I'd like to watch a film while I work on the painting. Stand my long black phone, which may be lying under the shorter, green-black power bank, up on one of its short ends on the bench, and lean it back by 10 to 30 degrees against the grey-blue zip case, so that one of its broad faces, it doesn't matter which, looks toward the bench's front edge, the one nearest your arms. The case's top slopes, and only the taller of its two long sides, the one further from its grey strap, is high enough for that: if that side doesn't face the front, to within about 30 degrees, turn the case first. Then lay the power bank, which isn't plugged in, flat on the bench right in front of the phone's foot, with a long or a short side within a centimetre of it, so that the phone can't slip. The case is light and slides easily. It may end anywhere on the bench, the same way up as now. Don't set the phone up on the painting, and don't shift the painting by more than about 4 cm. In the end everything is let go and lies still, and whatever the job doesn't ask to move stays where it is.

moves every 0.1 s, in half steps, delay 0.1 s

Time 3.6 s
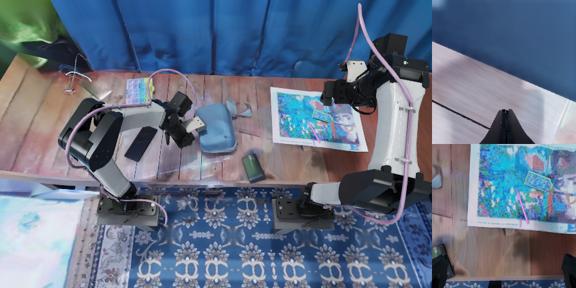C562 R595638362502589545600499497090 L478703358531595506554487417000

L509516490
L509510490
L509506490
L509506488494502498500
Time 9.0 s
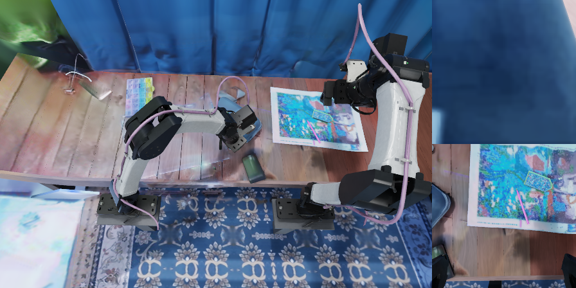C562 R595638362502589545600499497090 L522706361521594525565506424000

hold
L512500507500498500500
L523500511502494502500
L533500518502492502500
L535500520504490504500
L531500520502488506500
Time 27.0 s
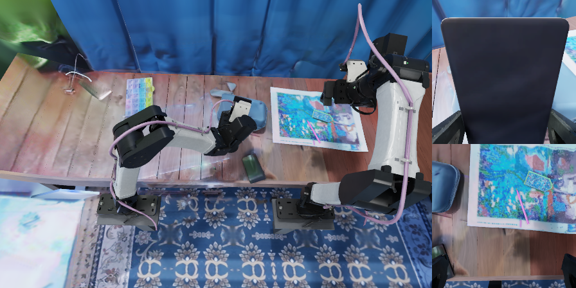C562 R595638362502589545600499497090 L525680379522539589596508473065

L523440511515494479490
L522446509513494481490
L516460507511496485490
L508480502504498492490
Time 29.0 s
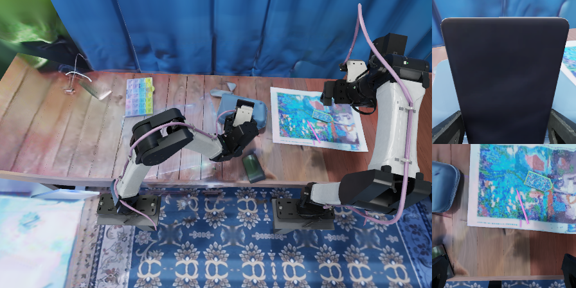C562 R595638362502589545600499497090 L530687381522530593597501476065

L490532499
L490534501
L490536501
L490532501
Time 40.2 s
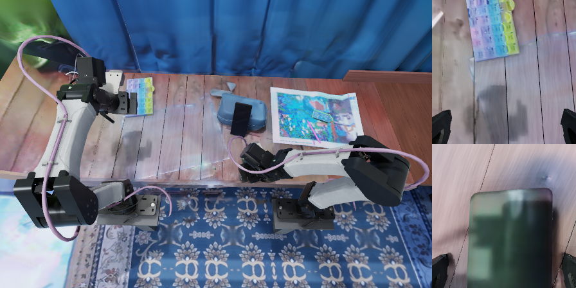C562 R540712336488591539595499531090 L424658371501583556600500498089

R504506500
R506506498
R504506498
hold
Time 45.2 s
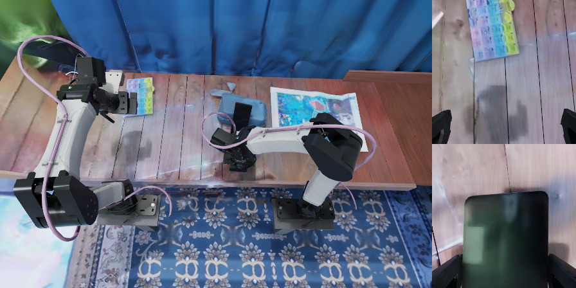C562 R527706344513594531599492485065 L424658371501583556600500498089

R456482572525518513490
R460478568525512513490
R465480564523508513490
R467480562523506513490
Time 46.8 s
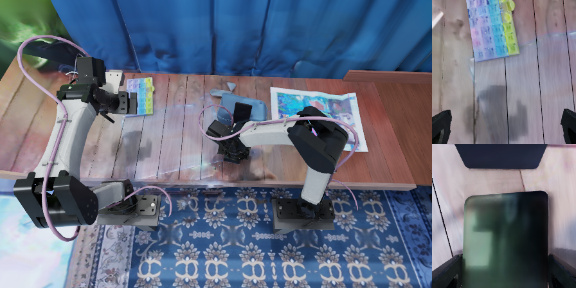C562 R523708355511592539597498476065 L424658371501583556600500498089

hold
hold
R502502496
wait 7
R504510506498502500490
R505516512498504500490
R505520518498506500490
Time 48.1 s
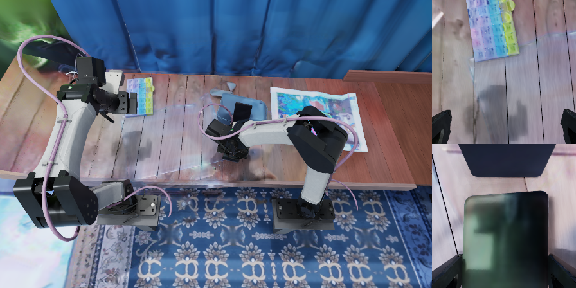C562 R522708356512591540597498475065 L424658371501583556600500498089

R501514514
R493508514
R489506513502502506490
R491510516
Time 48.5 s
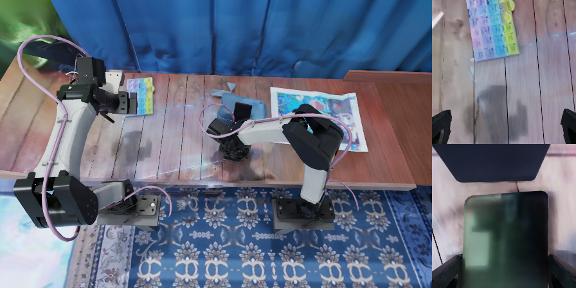C562 R524710357514591539596497473065 L424658371501583556600500498089

R493510514
R491510512
R491512510
R492510506
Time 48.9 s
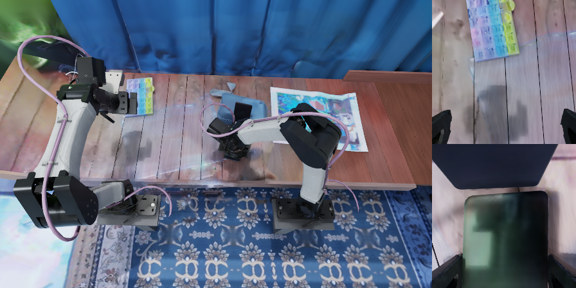C562 R524712359514591539596498471065 L424658371501583556600500498089

R494508504
R494508504
R494508504
R494508504
R494508504
R496506502
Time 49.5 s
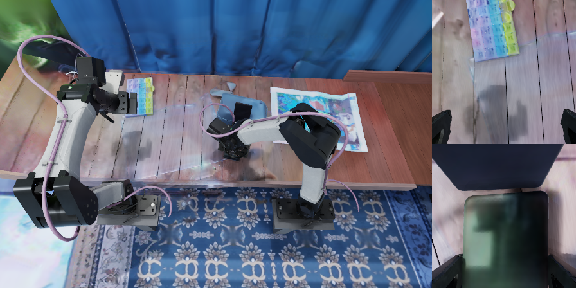C562 R524712359513591539596498471065 L424658371501583556600500498089

R496506500
R498506500
R498506498
R500506498
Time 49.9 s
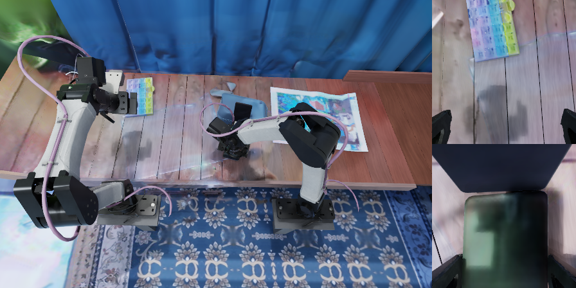C562 R523712360512591540596499472065 L424658371501583556600500498089

R500506498
R500506498
R500504498
R500504498
R500504498
R500504498
R500504498
R500504498
R500502498
hold
R500502496500500498514
R500500496500500498512
R502500496498500498524
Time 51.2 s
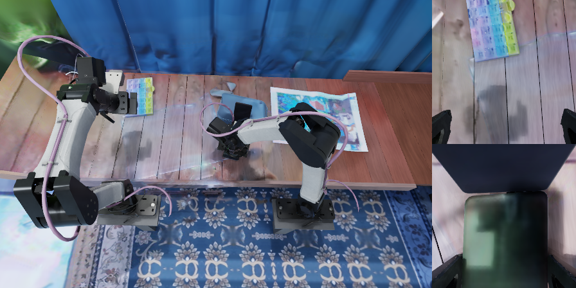C562 R523712360512591540596500472071 L424658371501583556600500498089

R508502492496500496513
R509502490496500496507
R509502488
R511502489
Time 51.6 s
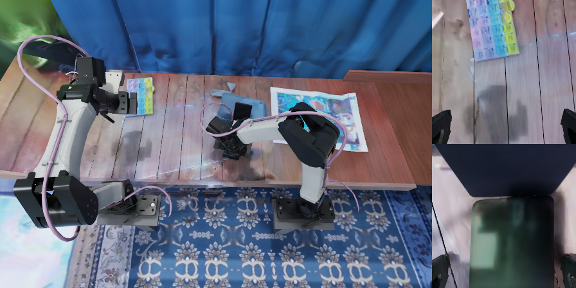C562 R522712361511590541596501472088 L424658371501583556600500498089

R509502490
R509486486
R507468482
R499434474504500498500
R492402464512498497500
R478370457530498498500
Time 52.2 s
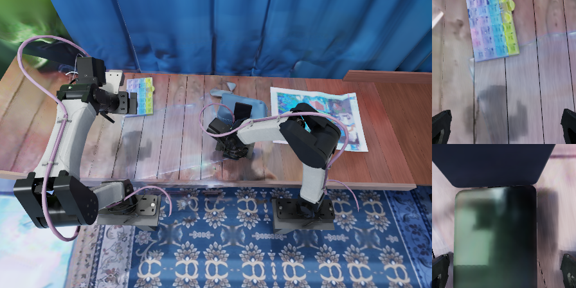C562 R524711357515591538596495472088 L424658371501583556600500498089

R472352460546498496500
R478354463552500495500
R488362465554502493500
R497380480548506494500
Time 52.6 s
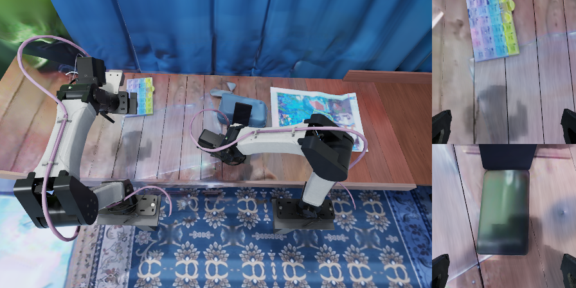C562 R519695347516585551597495477088 L424658371501583556600500498089

R501394488544506498500
R506418504534506502500
R505436510526504505500
R501446514520504507500
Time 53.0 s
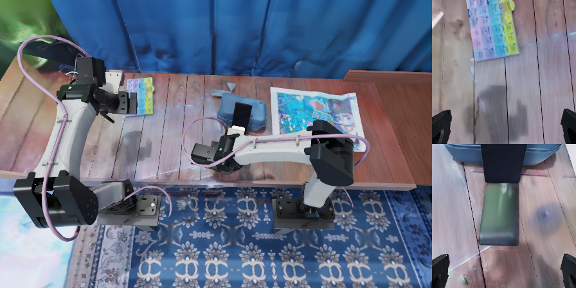C562 R519686342521576562597493476088 L424658371501583556600500498089

R493450514515502511500
R489454513515500511500
R487456513515500513500
R489462511513500511500
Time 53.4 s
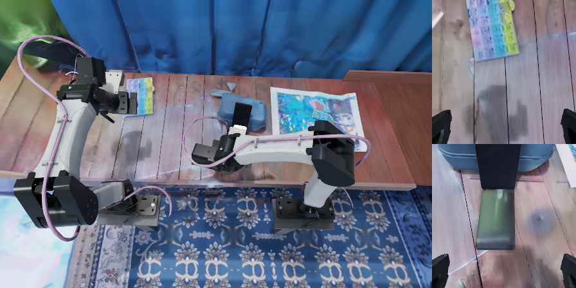C562 R520683343522574564596494474088 L424658371501583556600500498089

R492476508508500506500
R496490502
hold
hold
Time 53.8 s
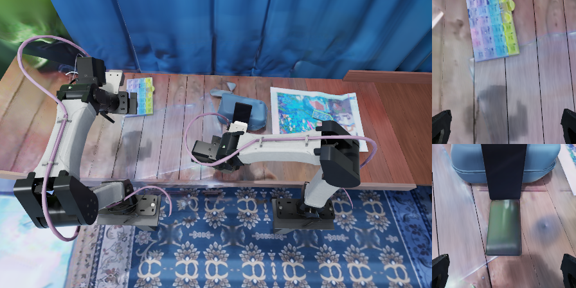C562 R519679344519571568597499474088 L424658371501583556600500498089

hold
hold
hold
hold
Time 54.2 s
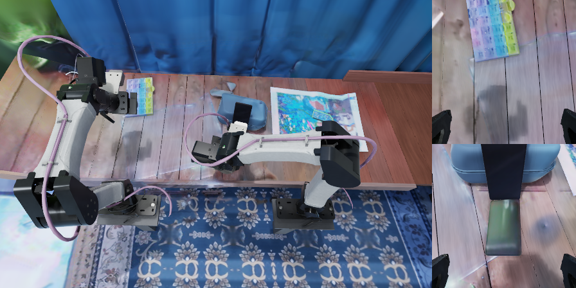C562 R519679344519571568597499474088 L424658371501583556600500498089

hold
hold
hold
hold
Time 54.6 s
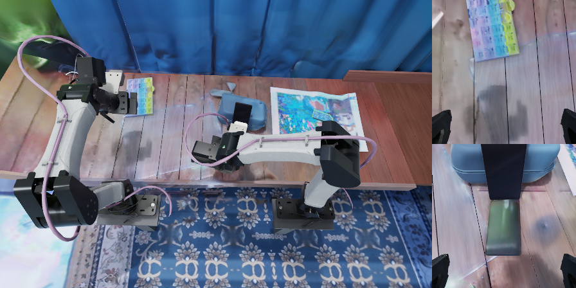C562 R519679344519571568597499474088 L424658371501583556600500498089

hold
hold
hold
hold
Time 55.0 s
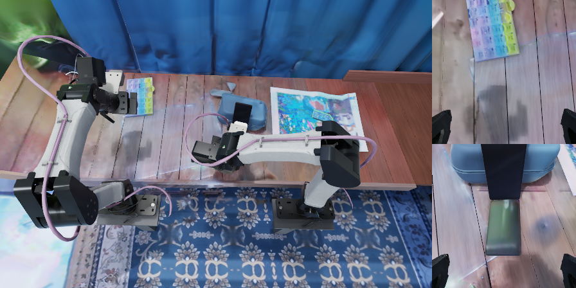C562 R519679344519571568597499474088 L424658371501583556600500498089

done
